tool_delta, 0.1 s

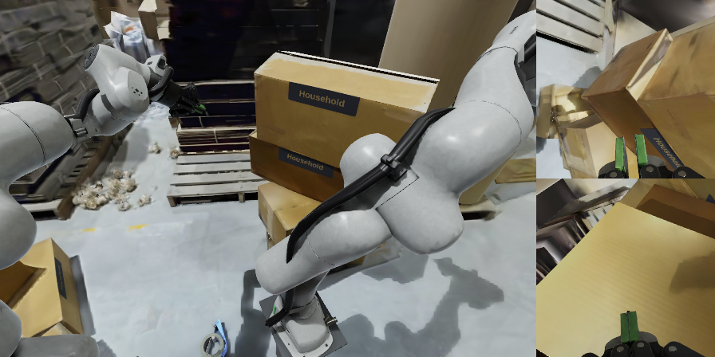R 536 367 727, -29 73 62, -32 54 -78, 1. L -237 405 839, 52 65 55, 68 -71 20, 11. Camera 1403, 0 65 76, 100 1 0

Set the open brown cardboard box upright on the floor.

R501495502500500500499 L509528522493499499496
